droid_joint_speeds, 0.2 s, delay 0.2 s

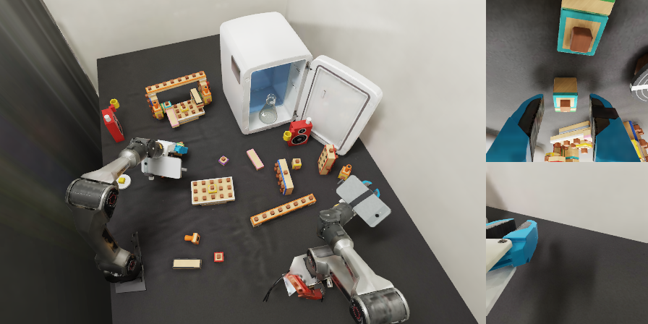R joints -8 48 -9 -83 56 -104, 229 -522 118, 53 -75 -39, -83 -56 -4, 21. L joints 60 103 -64 -3 26 -40, 468 194 38, 48 -14 -87, 28 96 0, 56. Camera -191 -45 1030, 51 -3 -86, -3 -100 1

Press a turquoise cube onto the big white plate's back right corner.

[0.00, 0.00, 0.00, 0.00, 0.00, 0.00, 0.85, 0.00, 0.00, 0.00, 0.00, 0.00, 0.01, 0.57]
